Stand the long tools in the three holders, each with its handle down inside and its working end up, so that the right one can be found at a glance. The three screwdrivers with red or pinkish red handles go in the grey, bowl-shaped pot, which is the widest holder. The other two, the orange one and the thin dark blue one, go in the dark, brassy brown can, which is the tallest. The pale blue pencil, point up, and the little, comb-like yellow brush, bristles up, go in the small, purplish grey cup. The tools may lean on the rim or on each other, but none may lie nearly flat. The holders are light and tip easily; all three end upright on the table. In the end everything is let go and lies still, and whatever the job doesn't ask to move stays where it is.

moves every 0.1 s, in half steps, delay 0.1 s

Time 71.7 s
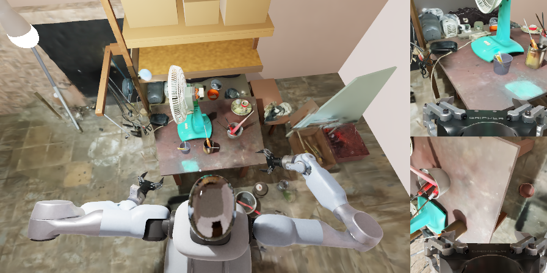C560 R570799381438570536521559422103e638716270 L425802363525554580595502469103e367682281

done
